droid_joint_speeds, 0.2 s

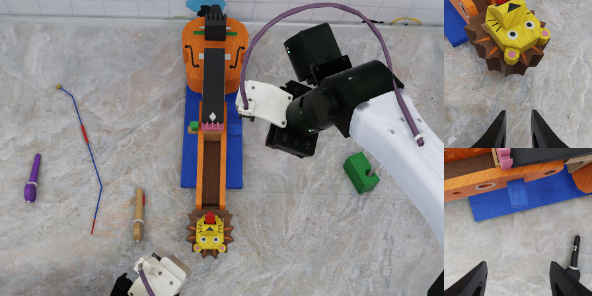R joints 25 108 98 -56 -11 -52, 395 -91 159, 28 32 -91, 95 -24 21, 50. L joints -71 57 21 -4 -25 -19, 164 64 91, 64 -50 -58, -62 -79 -1, 19. Camera 1 8 841, 47 -2 -88, 1 -100 2

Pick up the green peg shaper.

[-0.48, -0.54, -1.17, 0.68, -0.03, 0.64, 0.45, 0.00, 0.00, 0.00, 0.00, 0.00, 0.00, 0.79]
